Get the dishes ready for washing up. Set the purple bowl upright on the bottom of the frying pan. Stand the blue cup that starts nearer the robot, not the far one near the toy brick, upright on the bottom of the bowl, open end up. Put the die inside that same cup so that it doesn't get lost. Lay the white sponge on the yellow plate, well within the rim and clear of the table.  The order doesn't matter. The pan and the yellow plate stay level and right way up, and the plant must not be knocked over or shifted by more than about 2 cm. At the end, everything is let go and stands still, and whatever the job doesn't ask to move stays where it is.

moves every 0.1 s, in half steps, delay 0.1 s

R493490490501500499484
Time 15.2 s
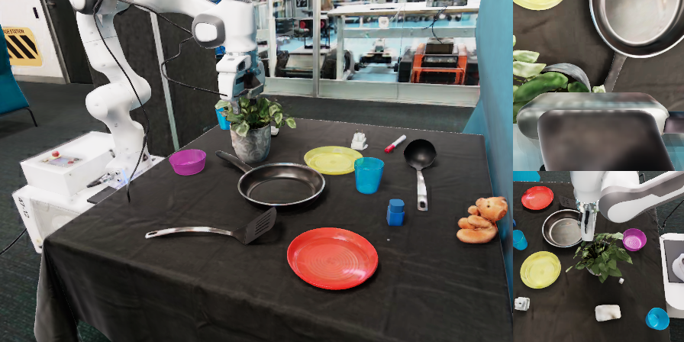C527 R487582514498600498454498411082e384501566

R484480479501502499484
R451480456507504496492
R421480435511504494500
R380500438518508490500
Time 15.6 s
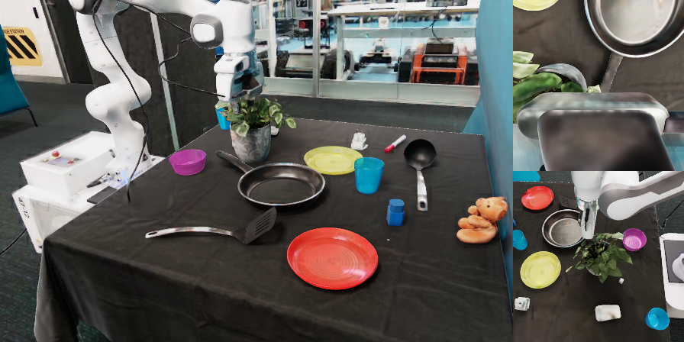C527 R485582510498600499453498412066e383501565

R348520454524510484500
R327548490526512481500
R319564518528514477500
R326578544523514475500
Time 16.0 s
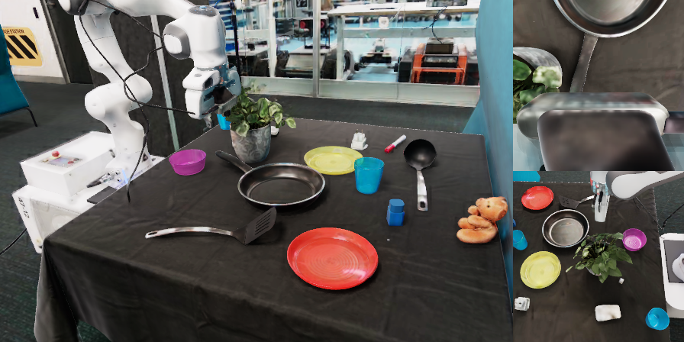C527 R466587500501599510448510415066e376501566

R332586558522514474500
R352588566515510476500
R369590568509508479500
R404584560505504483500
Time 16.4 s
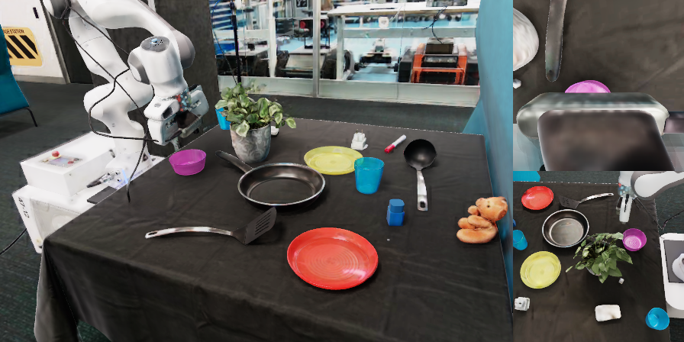C527 R439604505510597522443523421066e362502572

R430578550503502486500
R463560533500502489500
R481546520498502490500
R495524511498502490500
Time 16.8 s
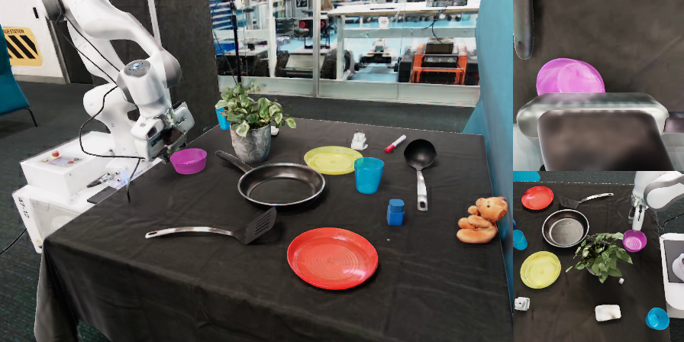C527 R430615511512597523444526422066e357503575

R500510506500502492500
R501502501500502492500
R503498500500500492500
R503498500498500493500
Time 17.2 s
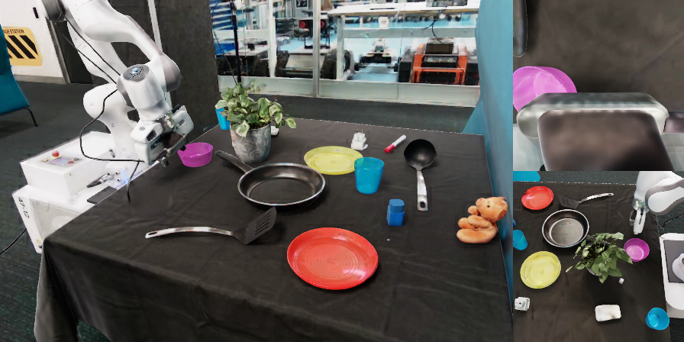C527 R429617512513597522443526422066e357503575

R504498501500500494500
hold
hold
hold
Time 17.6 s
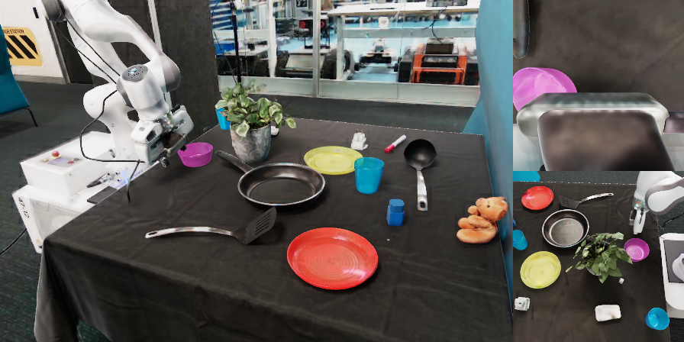C527 R430617511515596522444527422066e357503575

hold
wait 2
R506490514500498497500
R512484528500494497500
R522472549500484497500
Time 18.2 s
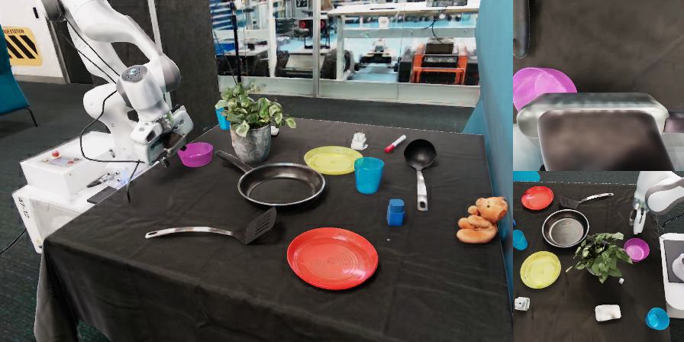C527 R430617512515596523444527422066e357503575

R531460569500476497500
R531468574500474500500
R528482569500476500500
R517506549500484500500
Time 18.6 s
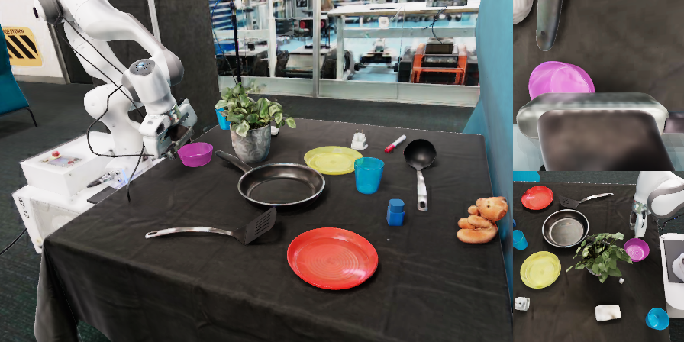C527 R434614519515596524453528416066e353504577

R506524531501490501500
R502522516500494503500
R502516507
R504508501
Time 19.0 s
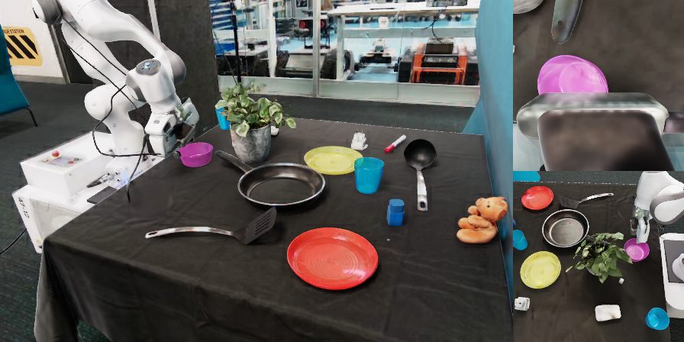C527 R435616524514596525458528414066e351505577

R506506500
R507504498
R507504498
R504504498
R504504498
R504504496
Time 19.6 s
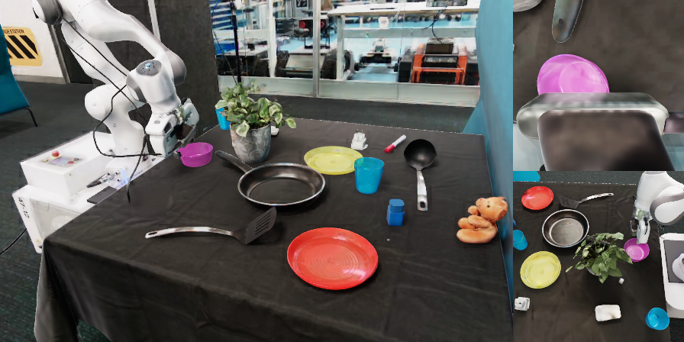C527 R435616524514596525459528413066e352505577

R504504496
R503502494
R503500494
R503496494
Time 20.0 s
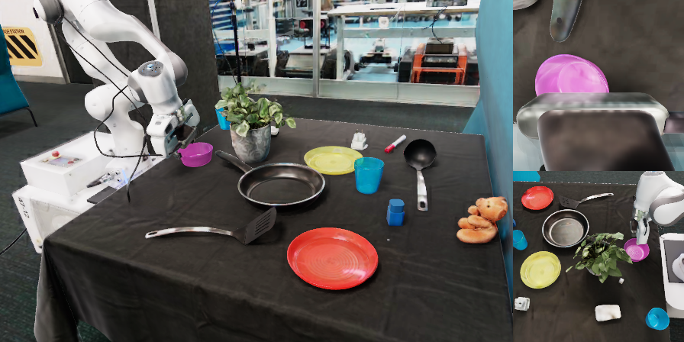C527 R436617524512596524459527413066e353504576

R503496497
hold
hold
hold
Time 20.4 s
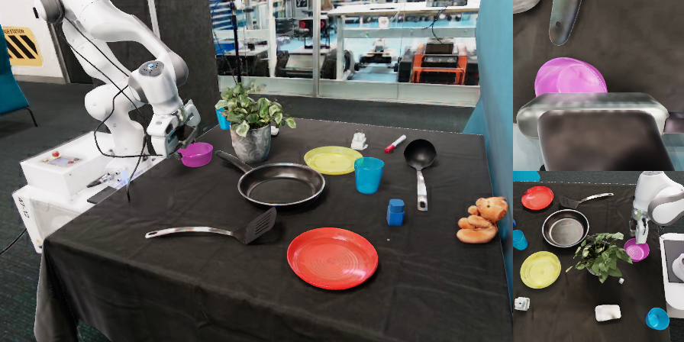C527 R436617524512596525458527413066e354504576

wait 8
R496512502
R496524502
R494540500
R494554500
R497556497
R497554497
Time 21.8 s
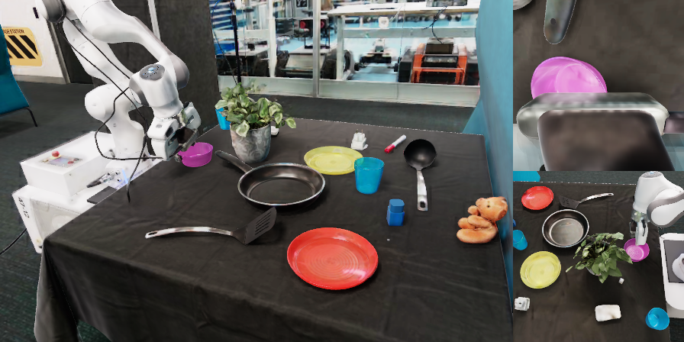C527 R436621524512596525457528414066e357503574

R497546494
R497538494
R496528496
R496520496498496496500
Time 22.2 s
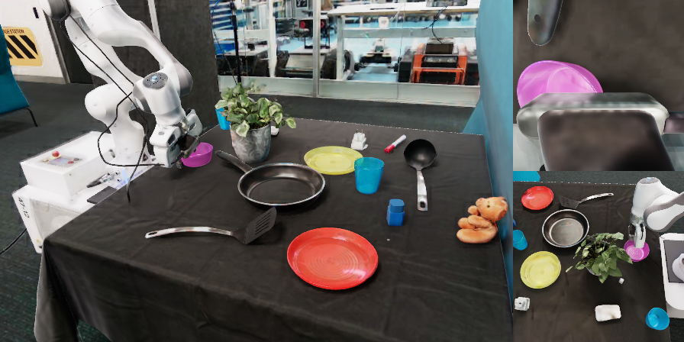C527 R436625524511596525457527414066e361502571

R496514496498496496500
R496510496497496494500
R497508494497498494460
R497508494497498494460
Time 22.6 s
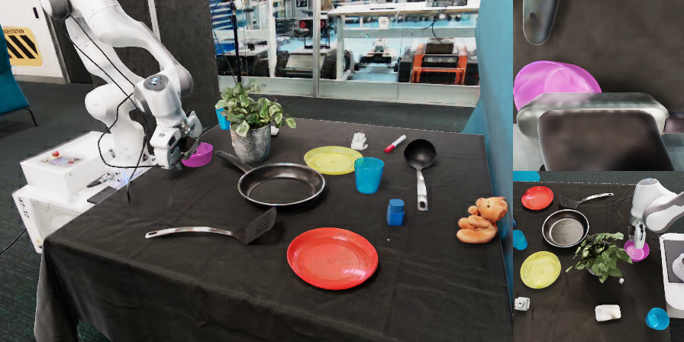C527 R436626524511596525457528414059e362502570

R494510497498498496460
R494508500500498497468
R497506500500498500480
R500502500
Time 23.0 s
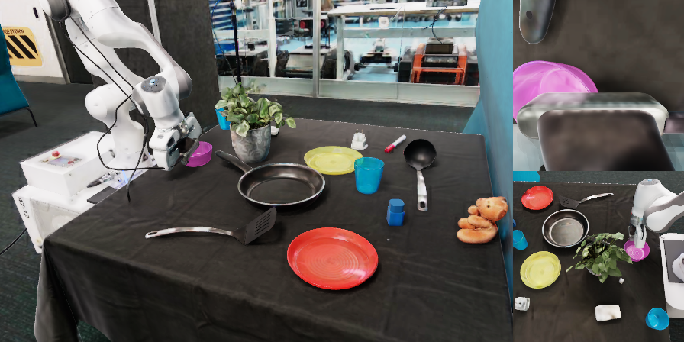C527 R435627524512596525458528413005e362502569

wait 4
R500490500
R500478500
R500458500
R500438500
R500432500
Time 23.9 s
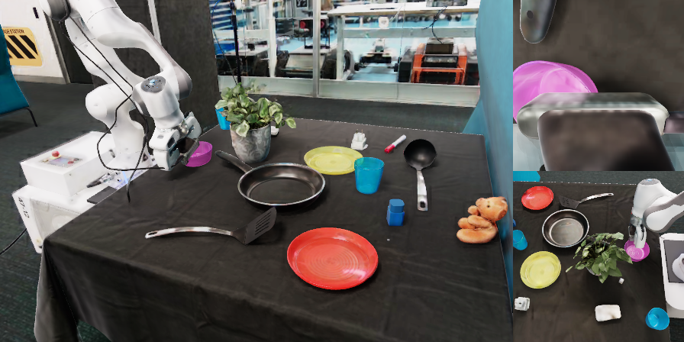C527 R436626524512596526459529413005e361502570

R496428499
R491440497
R487454499
R487464499
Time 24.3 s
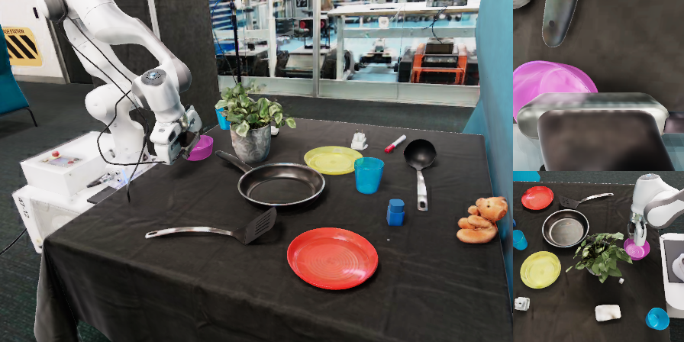C527 R437621524513595527460530413005e358503572

R487470499496504502496
R486474497496504504496
R486474497496504504496
R487474499
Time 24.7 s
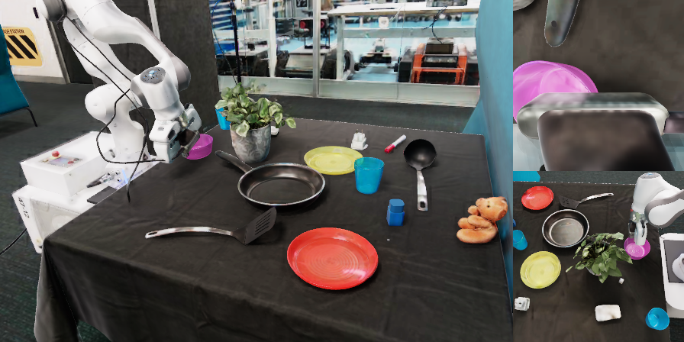C527 R437620524512596526459529413005e357503573

R494476500
R497484500
R500494503
hold
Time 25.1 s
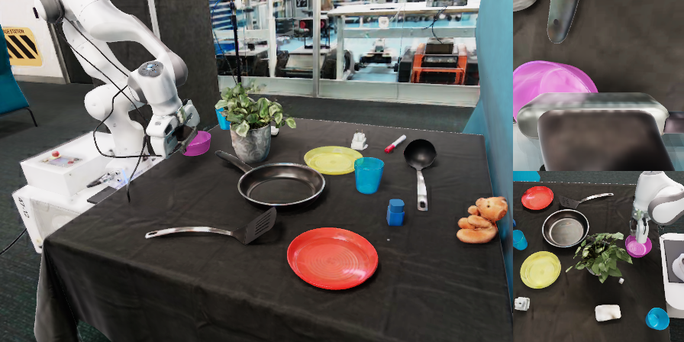C527 R436617523512596525458528414005e353504576

R499508504
R499510501
R500508500
R501506499
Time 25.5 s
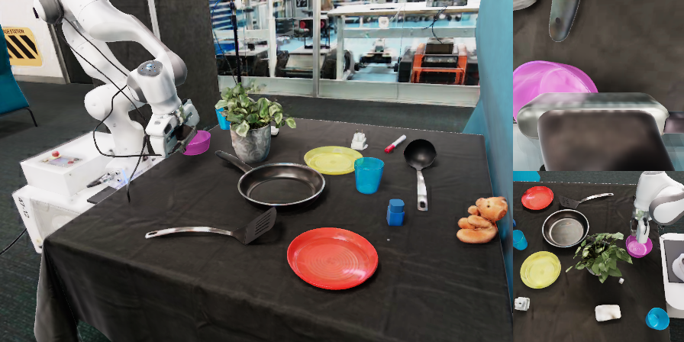C527 R435617524512596525458528414005e353504577

R503504497
R503504497
R503504497
R503504497
R503504497
R503504497
R503504497
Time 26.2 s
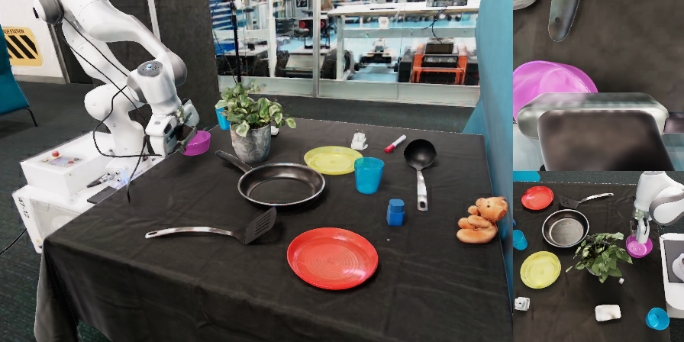C527 R435617524512596525458528414005e353504577

R501504499
R501504499
hold
hold
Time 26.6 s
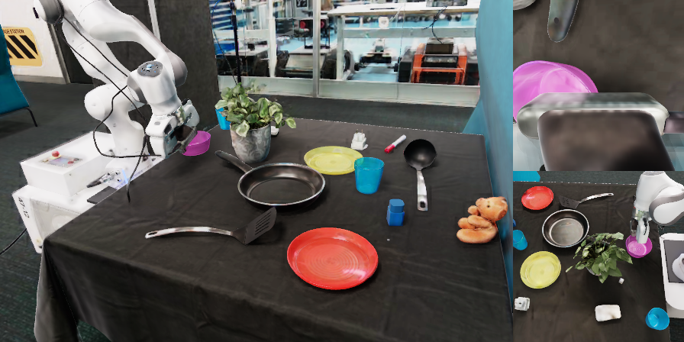C527 R435617524512596524458527414005e353504576

hold
hold
hold
R503496500
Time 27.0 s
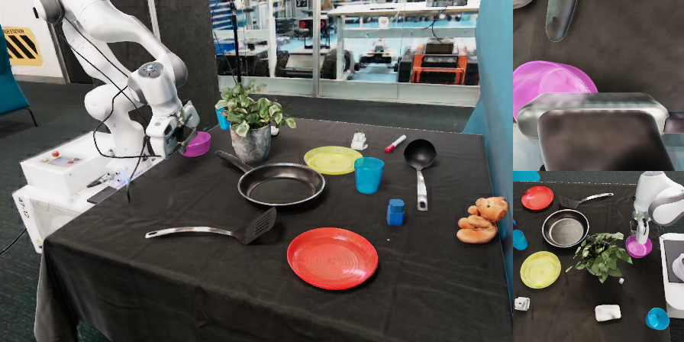C527 R435618524512596524458527413005e354504576

R501496499
R504484490
R504470482
R514454445
R521444412
R534444372
R545452341506502503496
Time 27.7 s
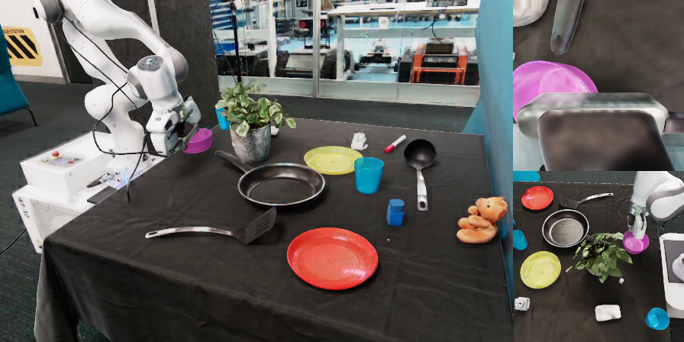C527 R439610515515596522459527413005e357503573

R568466330506506506496
R590476331507510507496
R624484350509514505496
R648488368510518504496
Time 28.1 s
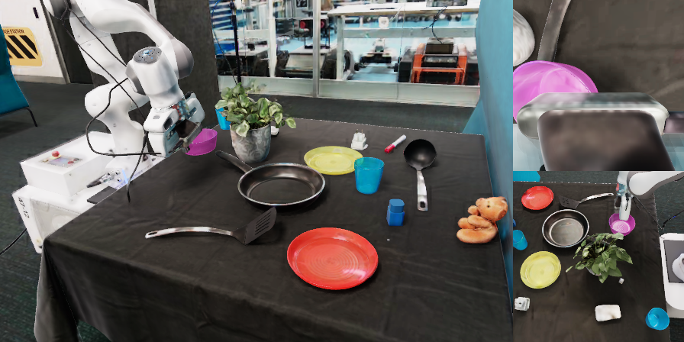C527 R449604492515597520455525415005e372502563

R664496386510518504496
R672502396509522503496
R673516406509522503496
R673528411509524503496
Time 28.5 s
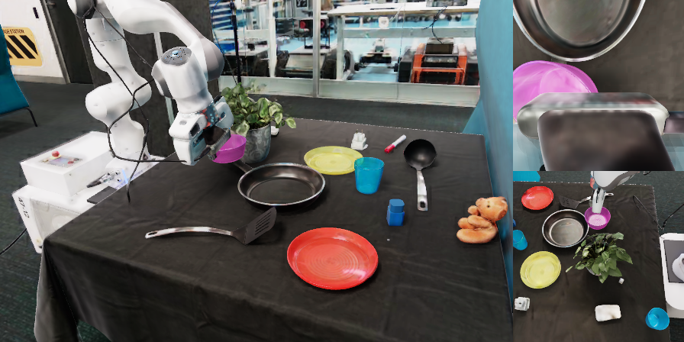C527 R469604478516597520449525418005e393505552

R659546420510522501496
R648558426508520500496
R615568441508516500496
R585572451510512498496
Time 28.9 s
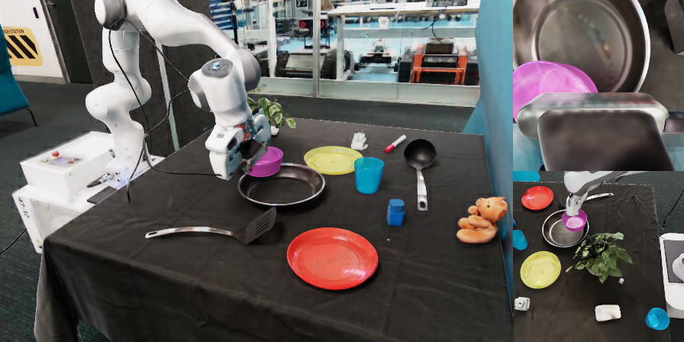C527 R494613467516597518441524423005e414517543

R552562466508510497496
R528550474508510497496
R514532480507508496496
R508520486507508493496
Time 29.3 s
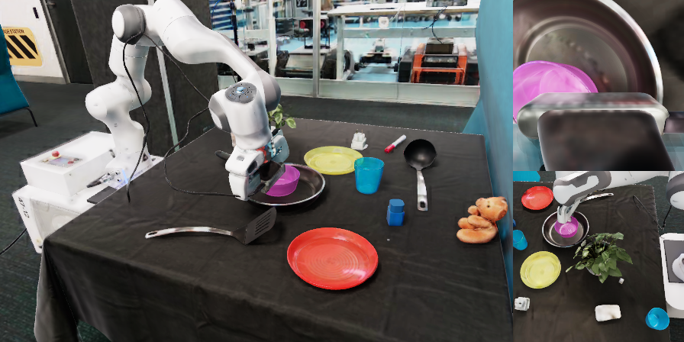C527 R500624464514597519440524424005e423525538

R505510489505508491496
R505506489505508491496
R504502490504506493496
R504502490504506493496
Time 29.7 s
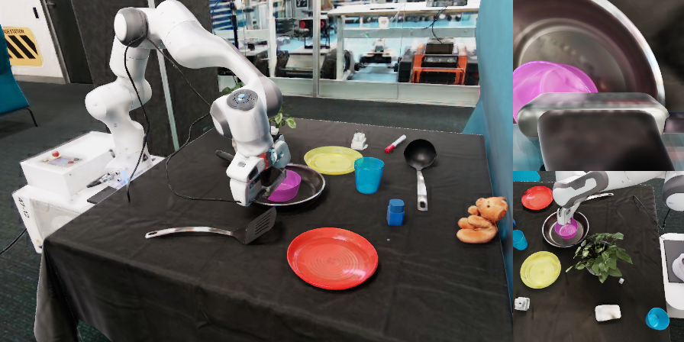C527 R500626464514597520439524424005e424526537

R504502490504506493496
R503502491504506493496
R503502491504506493496
R503502491504506493496
R500500492503504494496
R500500492
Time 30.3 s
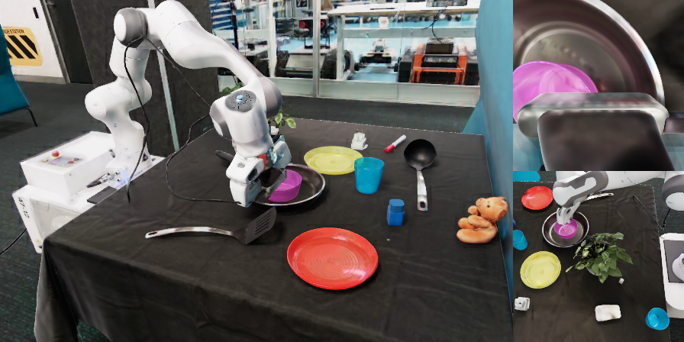C527 R501627463517596521438526426005e424526537

R500500494
hold
hold
hold
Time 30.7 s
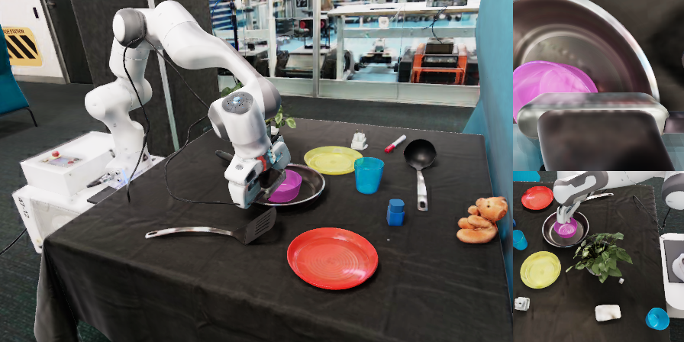C527 R500627462518596521438528427005e424526536

hold
R501500499500500500524
R500500500500500500524
R500500500500500500517
hold
R501494501
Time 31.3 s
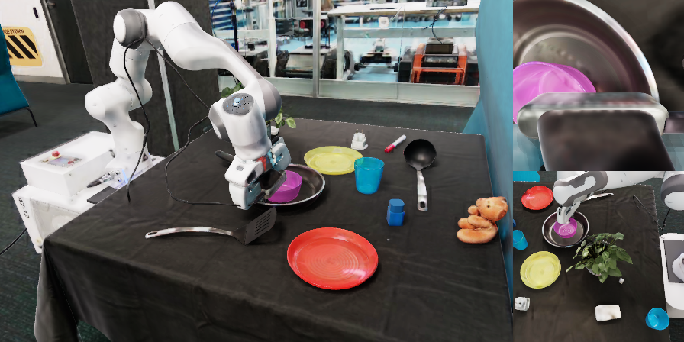C527 R501627462518596521438527426027e424527536

R500494503
R500494503
R499496504
R497496503
R497496503
R497496503
R497496503
R497496503
R497496503
R497496503
R497496503
R497496503
R497496503
R497498503
R497498503
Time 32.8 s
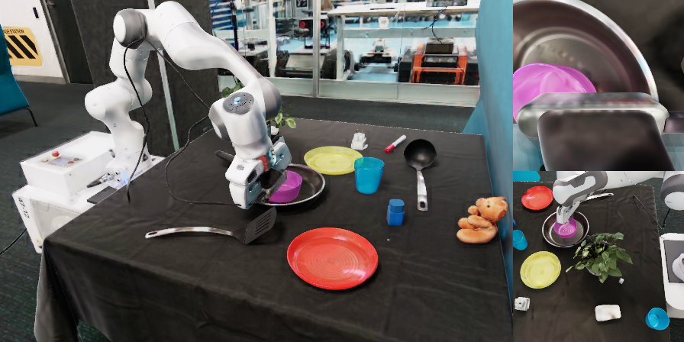C527 R501627462518596520438527426027e424527536

R497500503
R497500503
R497500503
hold
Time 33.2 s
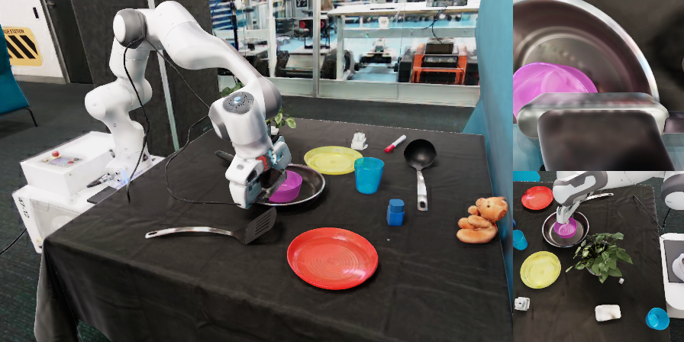C527 R501626462518596521438528426027e423526536

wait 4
R494484497
R493466493
R481422488
R471384484497498503500
R453350502494496506500
R437332523492496509500
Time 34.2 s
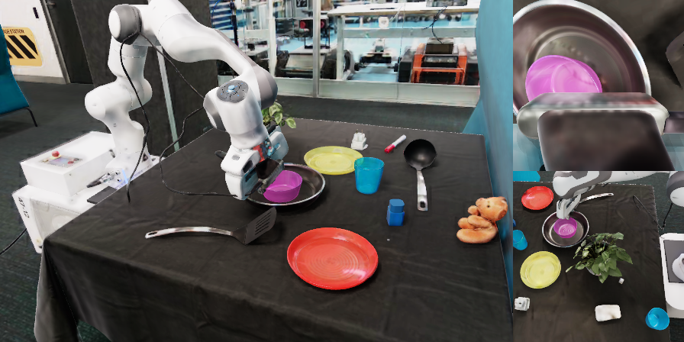C527 R498614461519596522440529426027e418521539

R425338564490496510500
R413356600489496512500
R407382632489494512533
R404402652489494512533
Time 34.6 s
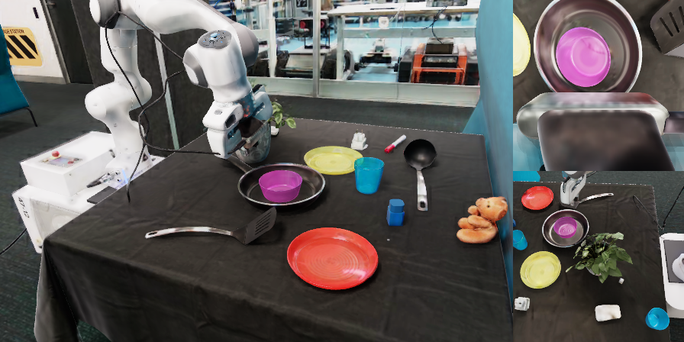C527 R489592469516597520441526424034e406511546

R405420663486494512519
R405430669485494510500
R411440675483494509500
R416446677482492507500
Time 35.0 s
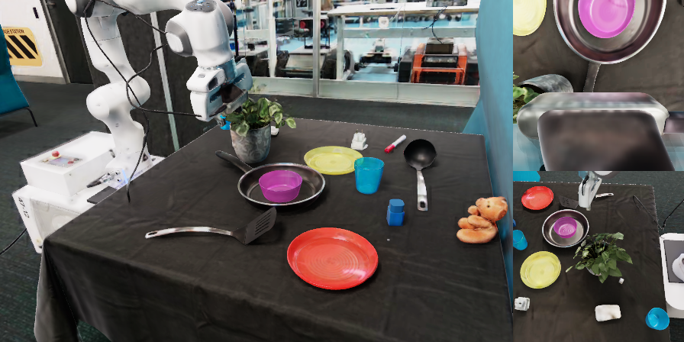C527 R477580492510598517443520421059e383502560

R422454677480492509500
R428460677479492508500
R438470678478494509500
R445478677476494508500
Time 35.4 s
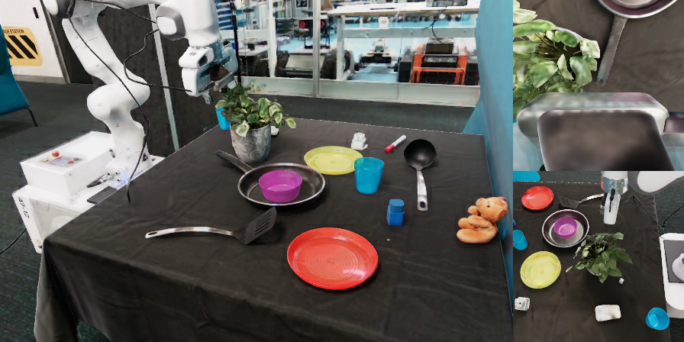C527 R465573524505599513447514416059e359503572

R456490676475494506500
R464498676476494505500
R479508676476494505500
R488514677480496503500
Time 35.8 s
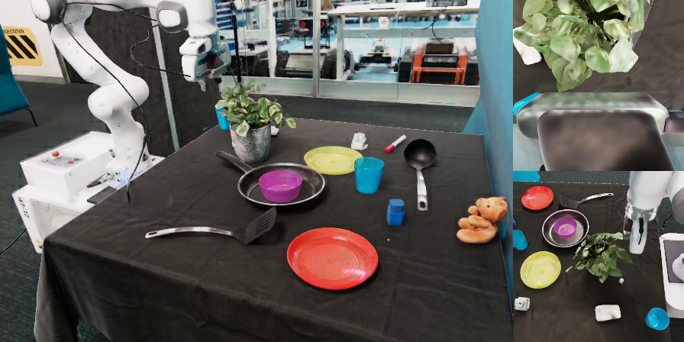C527 R460573549500600506450505413059e346507579

R501520681483496503500
R510524681484496502500
R520532679486496500500
R530538680489496500500
